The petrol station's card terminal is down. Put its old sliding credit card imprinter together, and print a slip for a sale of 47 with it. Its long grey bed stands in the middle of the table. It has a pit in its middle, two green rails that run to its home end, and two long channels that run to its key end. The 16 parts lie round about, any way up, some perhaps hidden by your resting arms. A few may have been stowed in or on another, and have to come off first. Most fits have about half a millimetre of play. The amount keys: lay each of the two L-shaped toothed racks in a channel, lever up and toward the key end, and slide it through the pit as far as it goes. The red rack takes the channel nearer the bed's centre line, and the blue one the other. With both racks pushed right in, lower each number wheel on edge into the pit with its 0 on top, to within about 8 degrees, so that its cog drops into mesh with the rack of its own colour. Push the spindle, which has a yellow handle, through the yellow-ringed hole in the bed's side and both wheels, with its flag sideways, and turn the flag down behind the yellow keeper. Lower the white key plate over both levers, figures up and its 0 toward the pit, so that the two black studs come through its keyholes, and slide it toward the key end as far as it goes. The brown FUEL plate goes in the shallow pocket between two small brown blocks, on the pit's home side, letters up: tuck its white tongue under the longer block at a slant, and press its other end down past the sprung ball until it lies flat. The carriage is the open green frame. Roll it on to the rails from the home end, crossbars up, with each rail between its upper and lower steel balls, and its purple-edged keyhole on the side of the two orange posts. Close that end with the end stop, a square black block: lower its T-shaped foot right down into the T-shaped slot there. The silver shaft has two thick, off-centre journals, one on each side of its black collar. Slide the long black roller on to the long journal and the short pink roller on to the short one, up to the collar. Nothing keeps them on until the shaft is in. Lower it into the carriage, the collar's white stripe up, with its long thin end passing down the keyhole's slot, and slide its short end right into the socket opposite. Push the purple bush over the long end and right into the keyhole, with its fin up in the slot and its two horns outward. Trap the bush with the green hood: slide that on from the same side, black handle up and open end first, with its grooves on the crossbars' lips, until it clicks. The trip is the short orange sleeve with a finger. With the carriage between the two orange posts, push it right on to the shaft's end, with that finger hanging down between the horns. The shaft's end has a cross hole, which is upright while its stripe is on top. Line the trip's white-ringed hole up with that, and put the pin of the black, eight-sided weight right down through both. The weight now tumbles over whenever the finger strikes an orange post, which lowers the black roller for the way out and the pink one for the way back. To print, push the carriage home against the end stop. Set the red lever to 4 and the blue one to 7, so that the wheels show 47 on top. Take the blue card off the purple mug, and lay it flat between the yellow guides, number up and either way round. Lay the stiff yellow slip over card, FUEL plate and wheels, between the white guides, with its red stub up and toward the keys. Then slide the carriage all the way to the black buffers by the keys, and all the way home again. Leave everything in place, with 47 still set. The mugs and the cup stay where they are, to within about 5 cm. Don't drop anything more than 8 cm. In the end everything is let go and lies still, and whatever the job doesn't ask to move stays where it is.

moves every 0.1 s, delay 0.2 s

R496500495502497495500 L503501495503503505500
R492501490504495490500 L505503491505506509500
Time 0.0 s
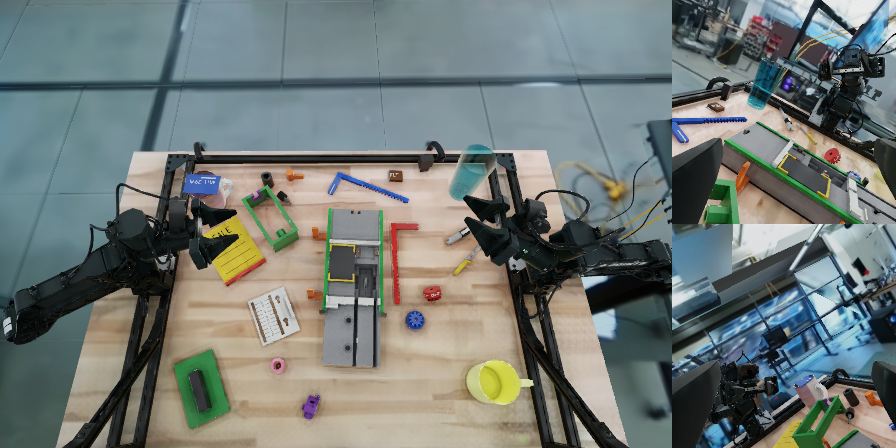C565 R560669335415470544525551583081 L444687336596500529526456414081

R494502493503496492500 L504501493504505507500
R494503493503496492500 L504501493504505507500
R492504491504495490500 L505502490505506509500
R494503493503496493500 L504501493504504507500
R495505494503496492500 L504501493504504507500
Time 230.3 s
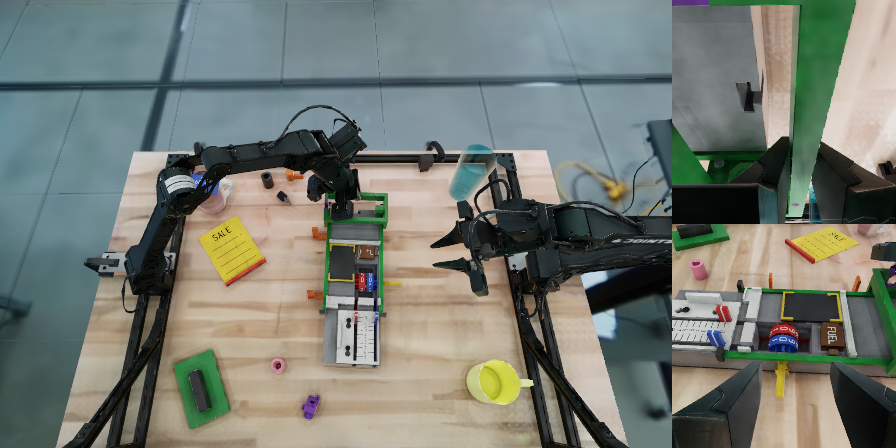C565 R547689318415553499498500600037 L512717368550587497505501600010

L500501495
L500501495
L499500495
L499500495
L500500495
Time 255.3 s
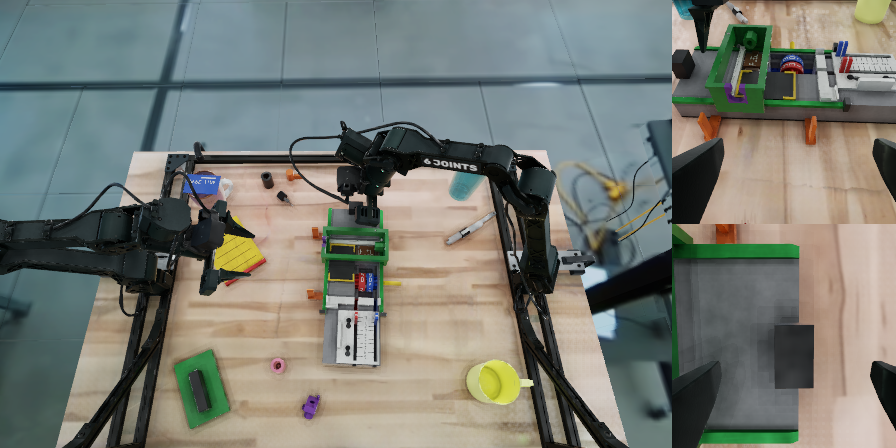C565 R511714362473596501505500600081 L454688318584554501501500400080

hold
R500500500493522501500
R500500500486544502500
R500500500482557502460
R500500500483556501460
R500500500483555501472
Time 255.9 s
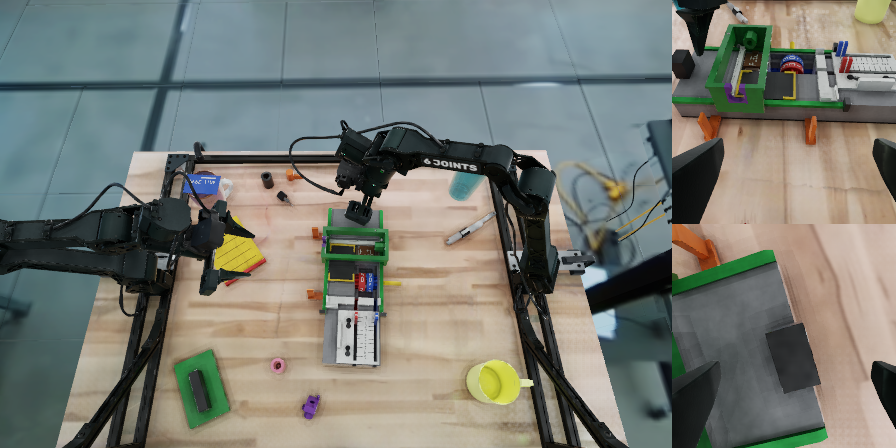C565 R511714362473596501551514585069 L454688318584554501501500400080

R500499500483555502491
R500500500489533501500
R500501500496511500500
hold
hold
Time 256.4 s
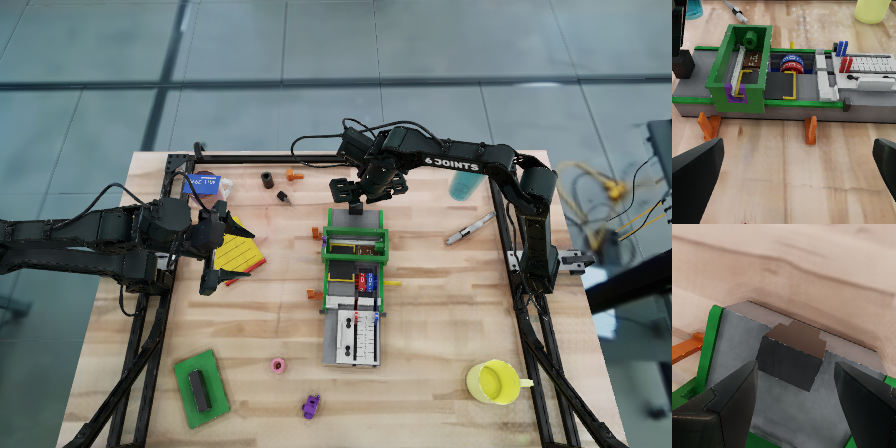C565 R512714362473596501592525530041 L454688318584554501501500400080

hold
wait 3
R503498500500502500500
R516494501499507499500
R532489502497515497500
R547486501495522496500
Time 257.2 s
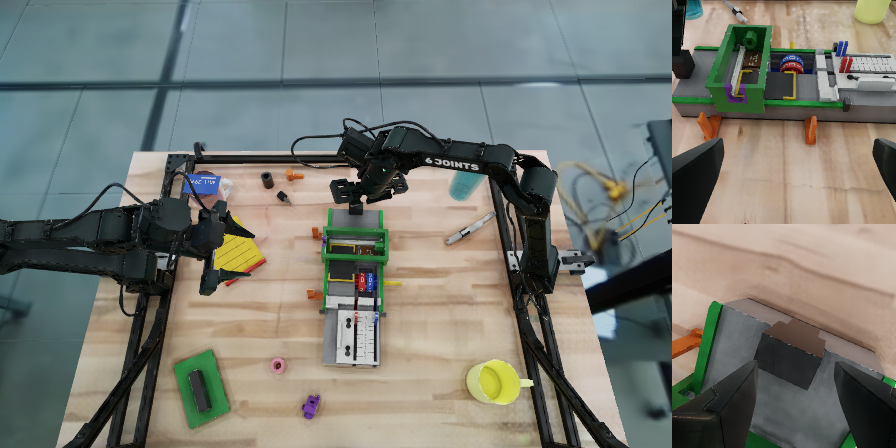C565 R513713362473596501593525527041 L454688318584554501501500400080

R560486498494527495500
R570487494494531494500
R577490489494534493500
R580494484494536494500
R579500479494537494500
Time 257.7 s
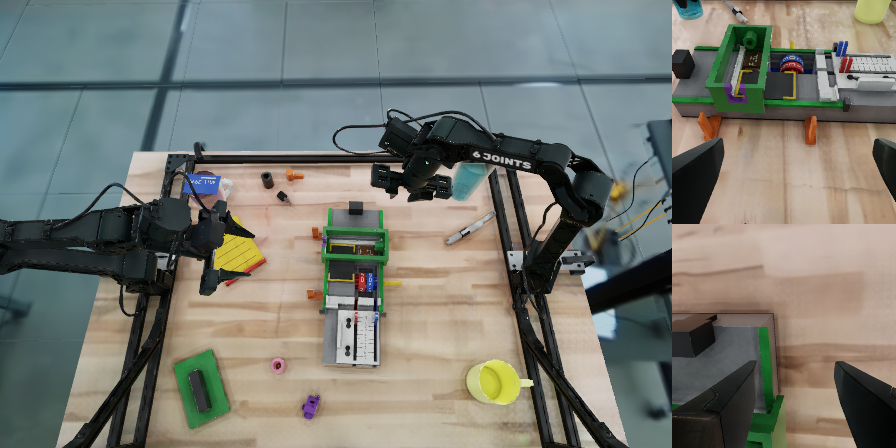C565 R544706360484599503596517479041 L454688318584554501501500400080

R574505476495536494500
R567509474495533494500
R558511475496530494500
R547512477497525495500
R534511482499519496500
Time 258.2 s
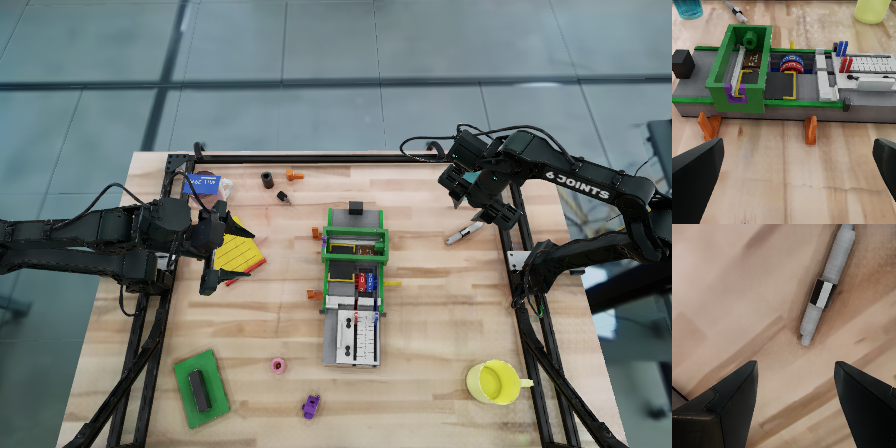C565 R579707348496600501568504427041 L454688318584554501501500400080

R520507489500511498500
R508503495500504499500
R502501499
hold
hold
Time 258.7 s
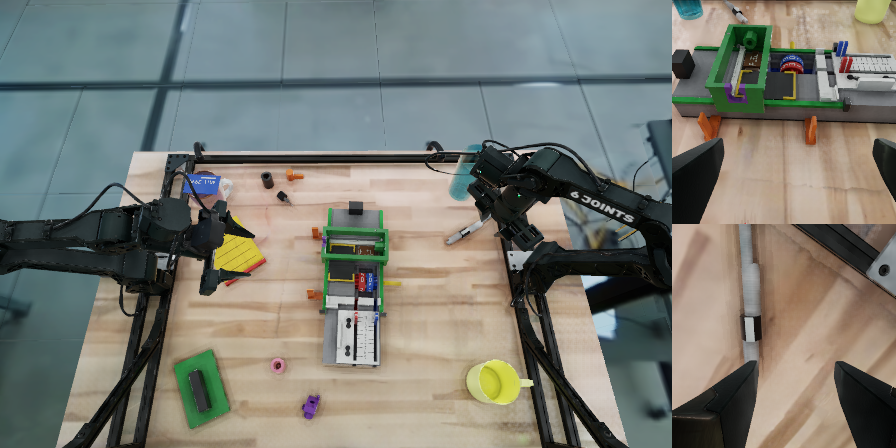C565 R588710343500600501554501416041 L454688318584554501501500400080

hold
R498505502
R496510505
R494513506
R495512505
R496511504
R496510504
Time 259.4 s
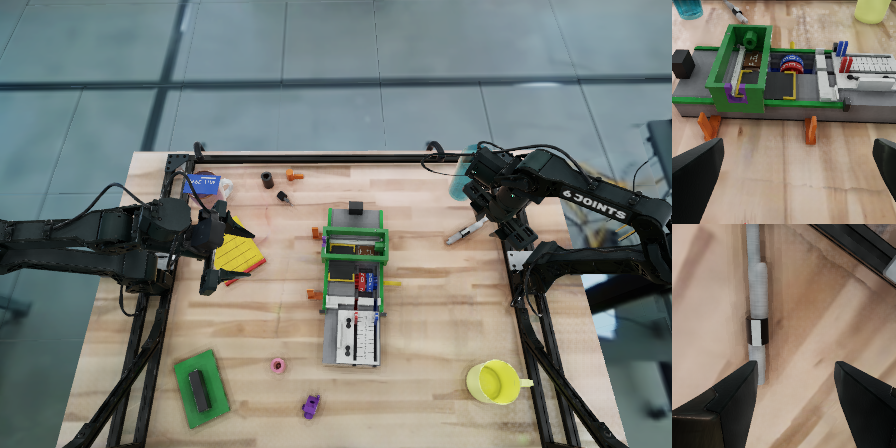C565 R586714345500600501554501416041 L454688318584554501501500400080

R496509504
R497507504
R497507503
R498507502
R498506503
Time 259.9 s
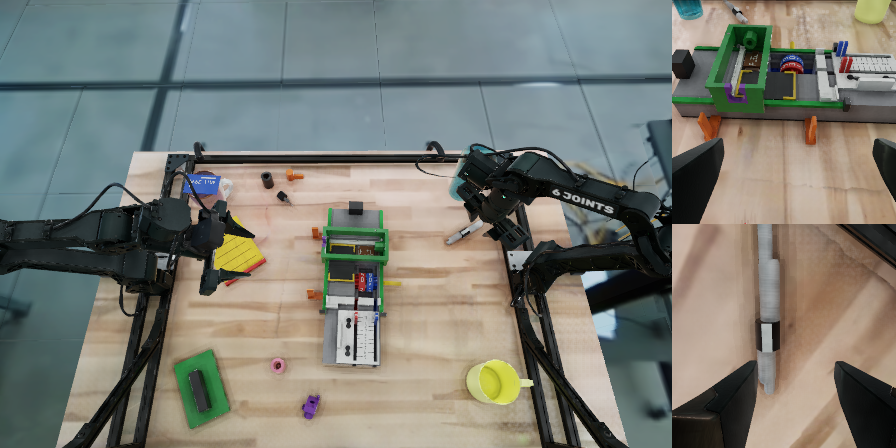C565 R585718346500600501554501416041 L454688318584554501501500400080

R498505503
R498505502
R498505501
R498504501
R499504501
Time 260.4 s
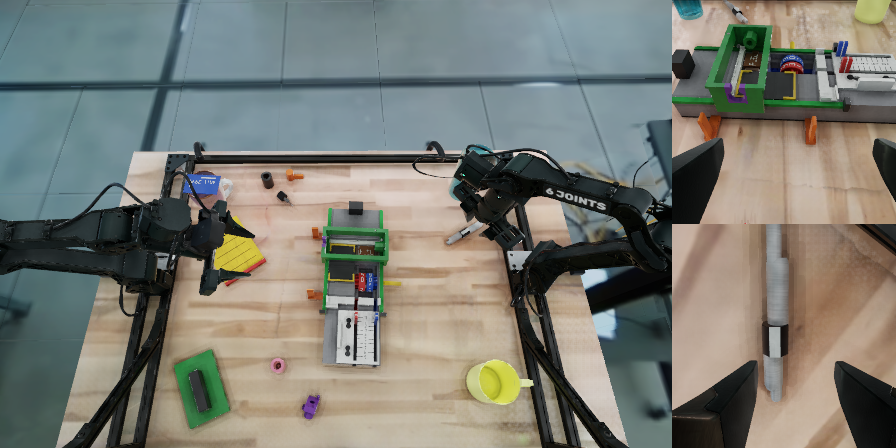C565 R583721348500600501554501416041 L454688318584554501501500400080

R499504502
R499504502
R498504502
R499504501
R499504501
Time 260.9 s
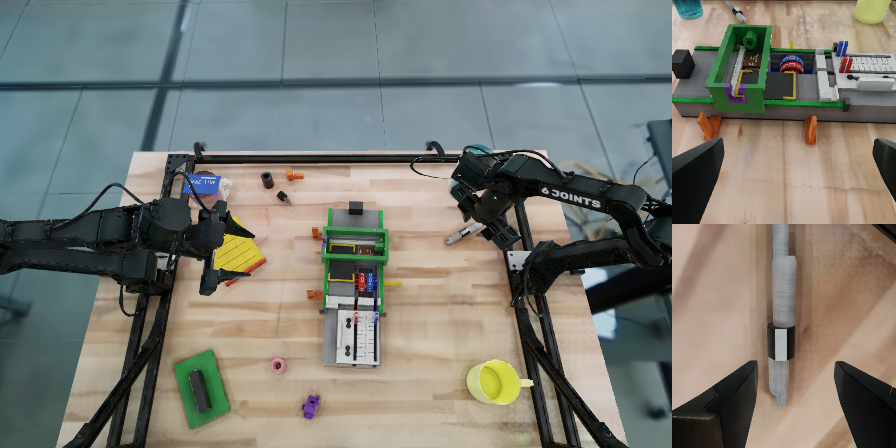C565 R583723348500600501554501416041 L454688318584554501501500400080

R499504501
R498503502
R499503502
R500502501
R500501500
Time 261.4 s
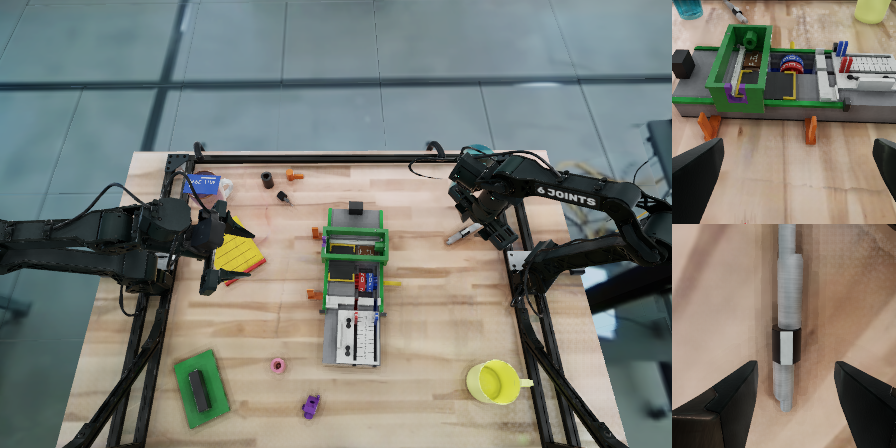C565 R582724349500600501554501416041 L454688318584554501501500400080

hold
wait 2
R500505501
R499508502
R499509502500501500500
R499508502
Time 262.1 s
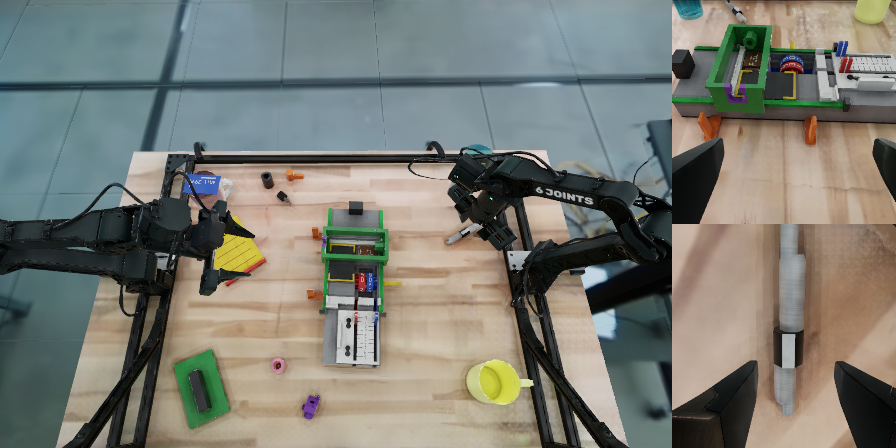C565 R582726350500600501554501416041 L454688318584554501501500400080

R500508501
R500505501
R500505500
R500505500
R500505500
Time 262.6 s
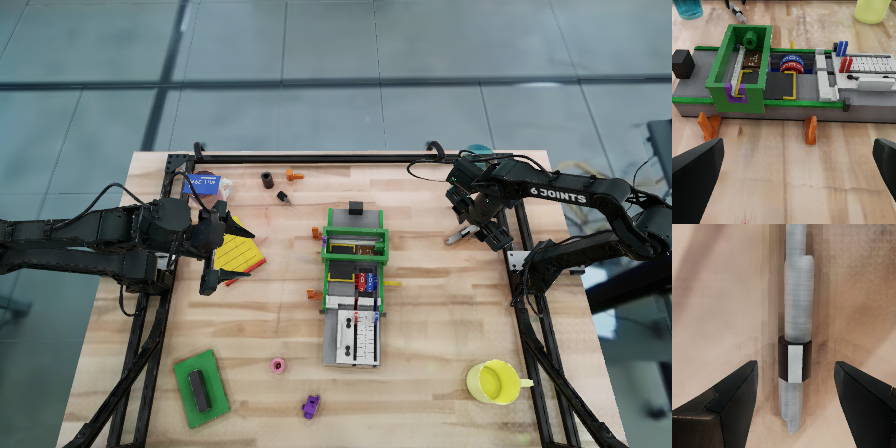C565 R582729350500600501553501415041 L454688318584554501501500400080

R500505500
R500505500
R500505500
R499504500
R500504500
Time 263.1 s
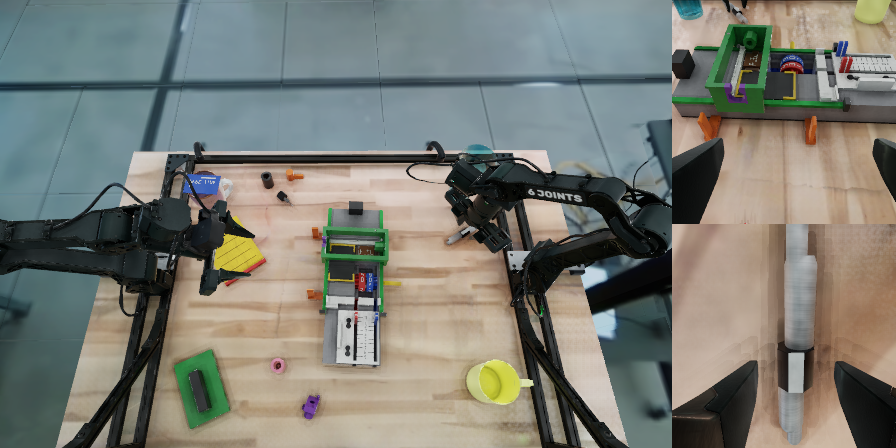C565 R582732350500600501553501415041 L454688318584554501501500400080

R500504499
R500504500
R500504500
R499504500
R500505499
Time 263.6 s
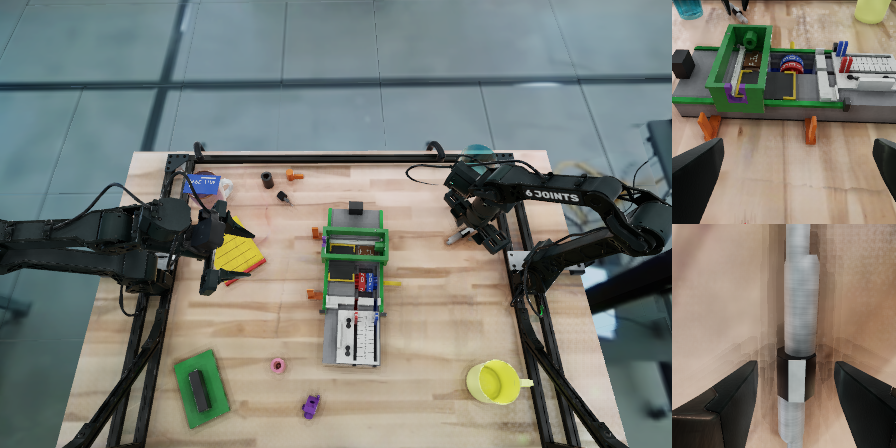C565 R582734350500600501553501415041 L454688318584554501501500400080

R500504500
R500502500499500500460
R500500500499500500460
R500500500500500500474
R500500500500500500482
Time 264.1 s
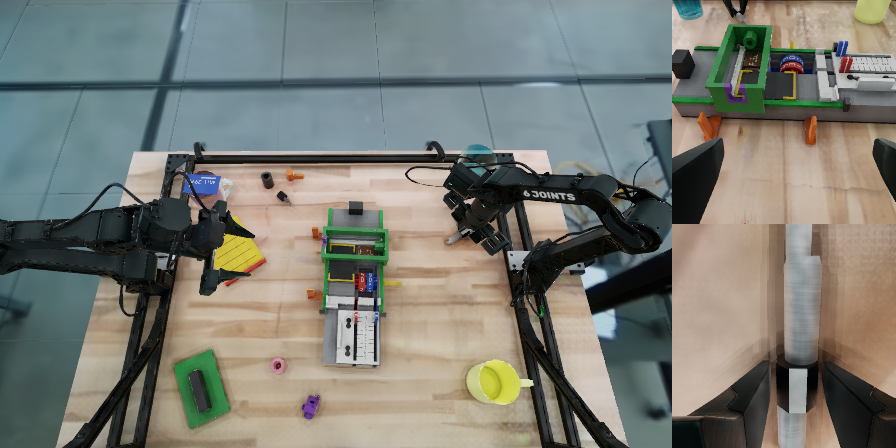C565 R582735350500600500553500415020 L454688318584554501501500400080

R500500500500500500482
R500500500500500500482
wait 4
R499487500
R498474500
R499480499
R500493500
hold
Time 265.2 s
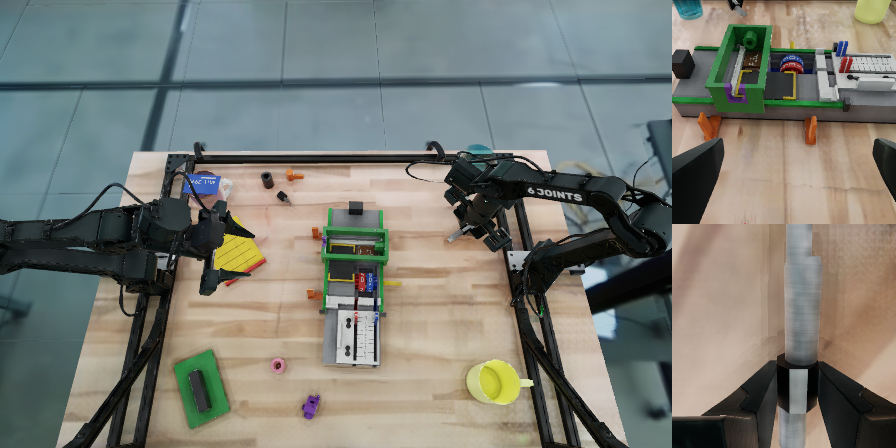C565 R581729350500600500554500416020 L454688318584554501501500400080

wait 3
R496498500
R486492498500499501490
R473484494500498501490
R461476489500497501490
R452471481500496501490
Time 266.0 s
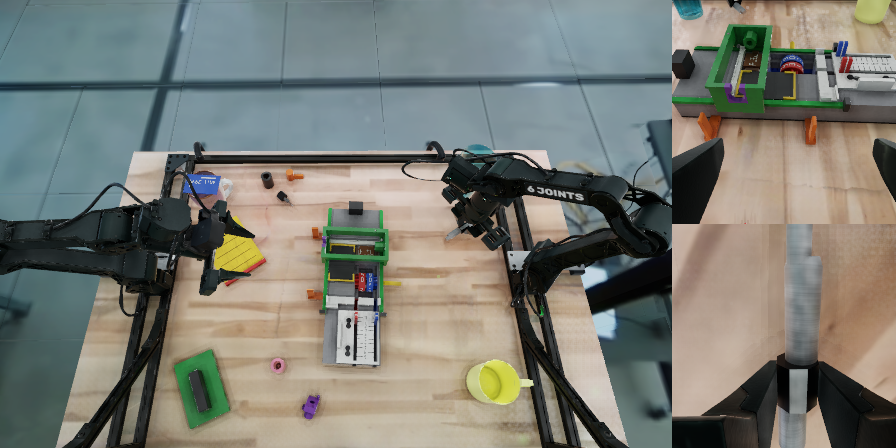C565 R576726350499600501555501416020 L454688318584554501501500400080

R447467472499495501490
R446465462499495501490
R451465453499495501490
R457467447499495501490
R466471446499496500490
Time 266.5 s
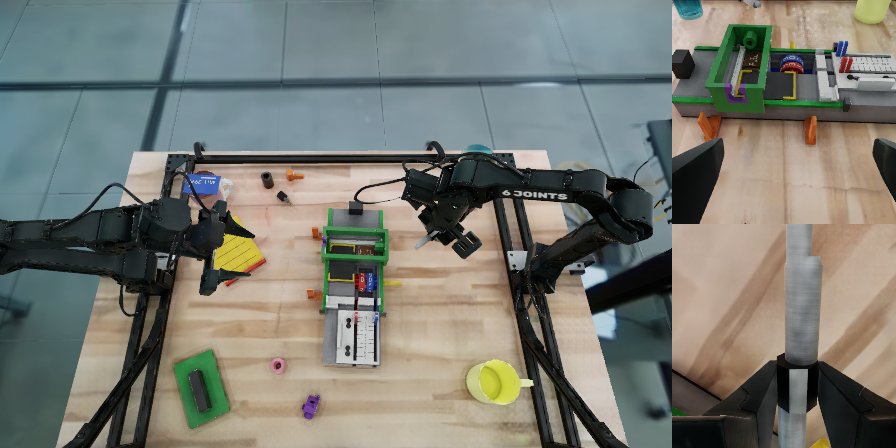C565 R550710334498600500562501421020 L454688318584554501501500400080

R476476450499496500490
R484483460
R491490476
R497496490
hold
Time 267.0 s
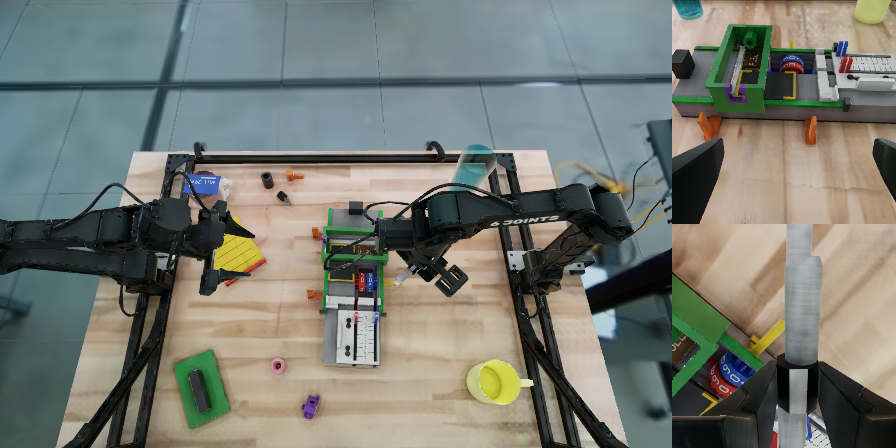C565 R539699312498600499566500425020 L454688318584554501501500400080

hold
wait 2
L502502497500501500500
L508508488500505502500
L516516475500510504500
L521525462501515505500
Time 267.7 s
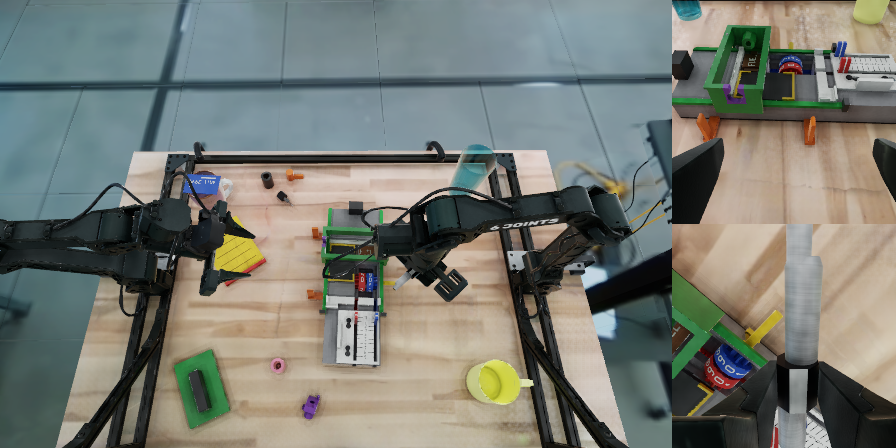C565 R538699312498600499566500424020 L455688316585553498498500400080

L520533452501518507500
L516540444502520508500
L509544439502522508500
L501545439502521507500
L494544443503520507500
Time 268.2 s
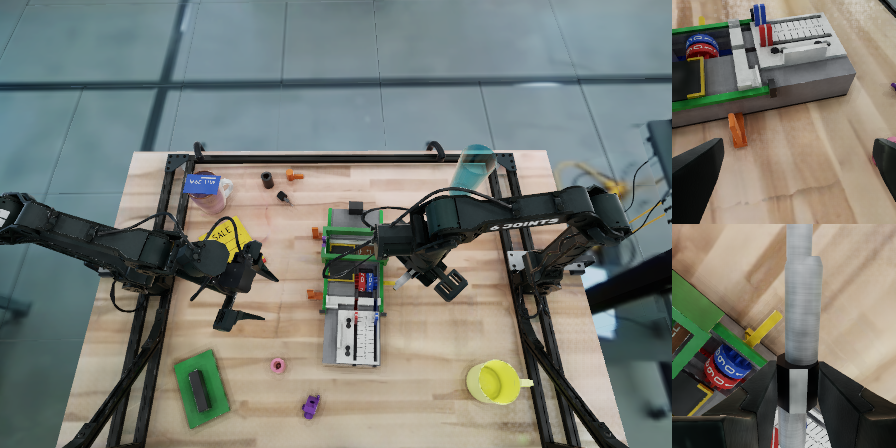C565 R538699312498600499566500424020 L464706292572565475467500406080

L489539452503517506500
L488532464503513504500
L491520479501508502500
L496508492500503501500
L499502498
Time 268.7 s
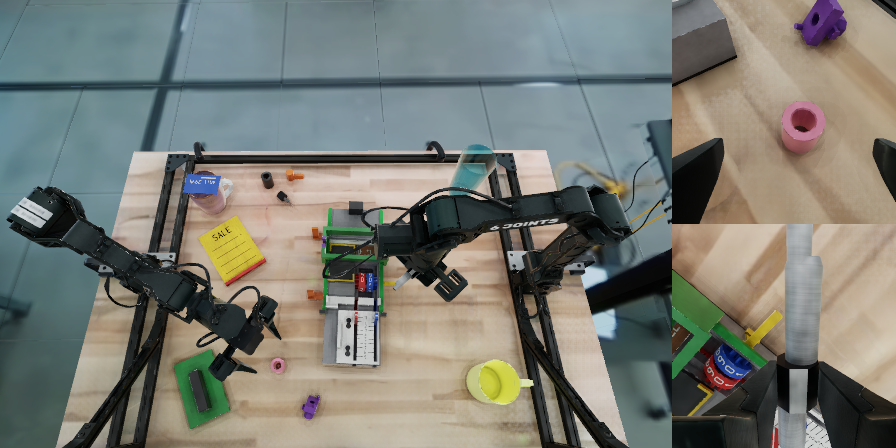C565 R538699312498600499566500424020 L459724270558572460443500418080

hold
hold
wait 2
L503502499500499500470
L505505497500498500470
L506506497500497499480
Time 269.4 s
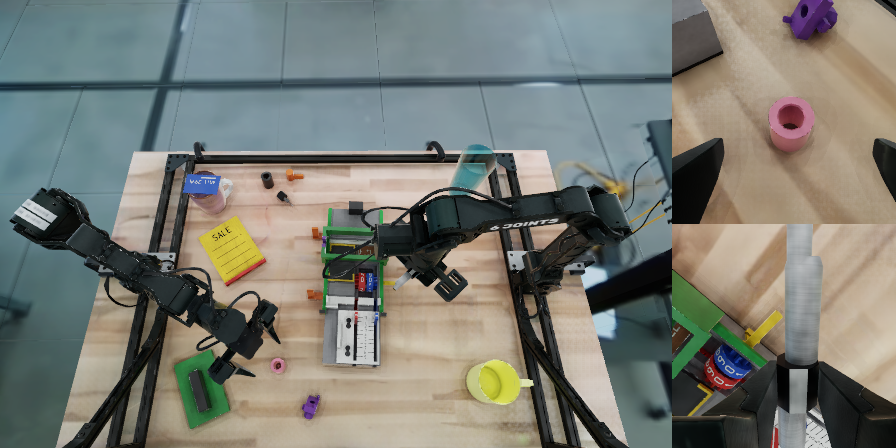C565 R538699312498600499566500424020 L459725270557572460443500418071

L506505497499497499495
L505505498499497500500
L503504499
L503503498
L504504498
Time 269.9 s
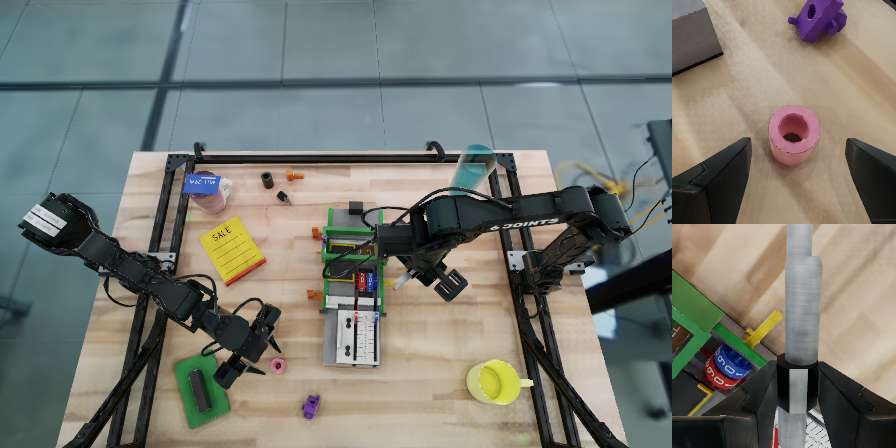C565 R538699312498600499566500424020 L462727269559571462447499415050

L504504498
L503504499
L503503498
L504503498
L503504498
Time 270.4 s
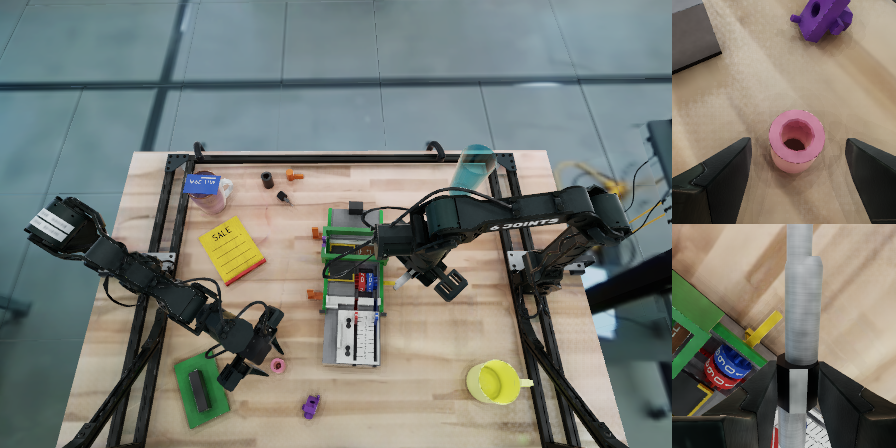C565 R538699312498600499566500424020 L463729268559571462447499415050

L503504498
L503503499
L503503499
L503503499
L503503498
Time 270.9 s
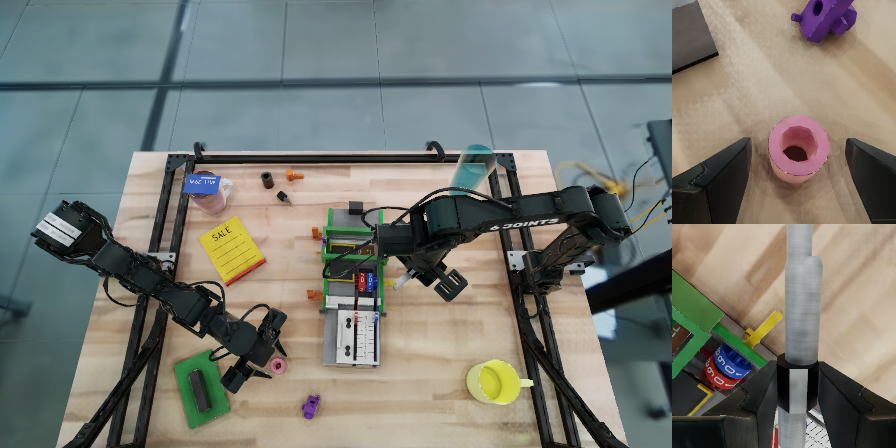C565 R538699312498600499566500424020 L465731267559571462447499415050

L502502499500500499460
L501501500500500499460
L500501500500500500462
L499501500500500501471
L500500500500500500471
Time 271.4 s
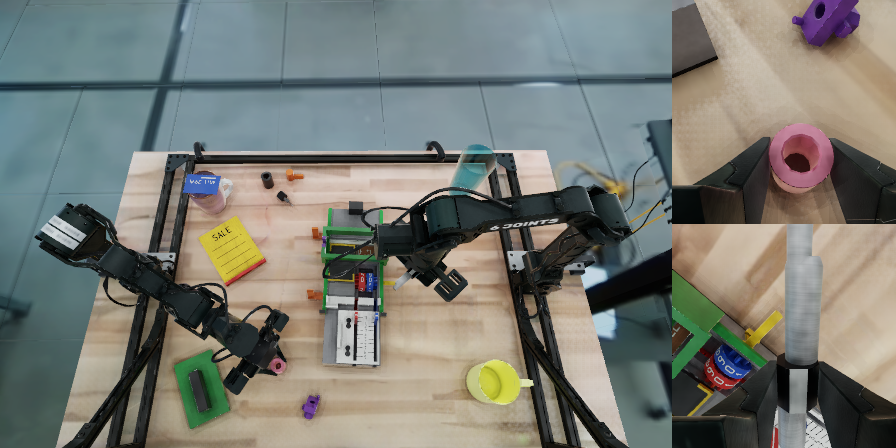C565 R538699312498600499566500424020 L466731266560571462447499415030

L500501501501500500471
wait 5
L500486500
L499473500
L501462499
L501460499
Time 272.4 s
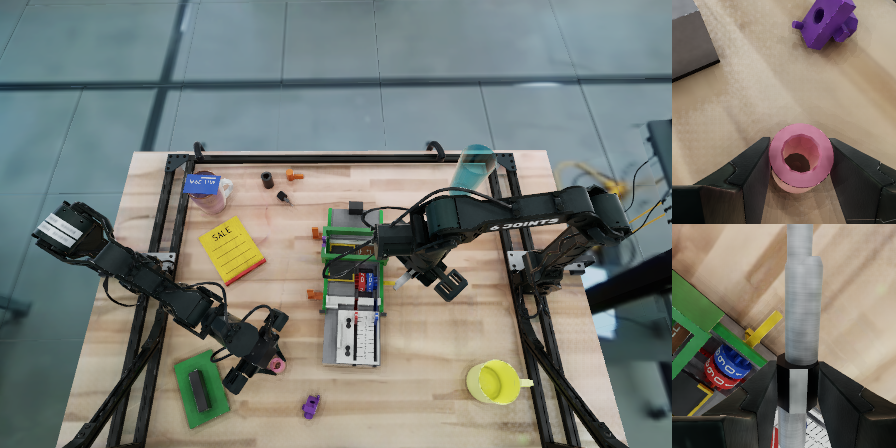C565 R538699312498600499566500424020 L465727267559572463447499415030

L500475499514516491490
L500492500528532482490
L500500500535540477490
L501499500535540477490
L501499499535540477490
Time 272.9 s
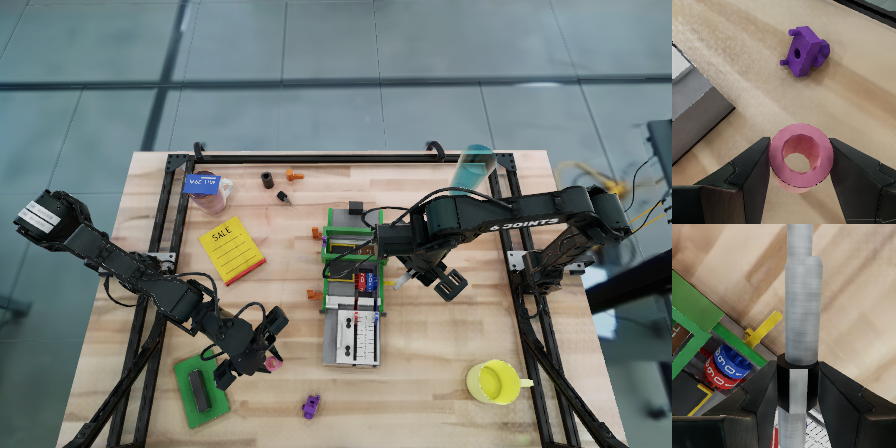C565 R538699312498600499566500424020 L465717266559572463424534444030

L501499499535541477490
L501499500520524486490
L500499500506508495490
hold
hold
